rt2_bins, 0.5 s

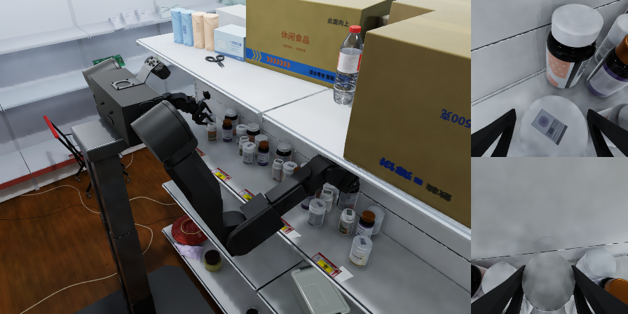R 541 -408 154, 80 -10 -59, -13 -99 0, 49. L 492 356 63, 69 -41 -60, -51 -86 1, 79. Camera -298 -921 870, 49 67 -56, 81 -59 0

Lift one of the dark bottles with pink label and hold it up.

0 128 128 128 128 128 128 237 128 127 129 128 128 130 194
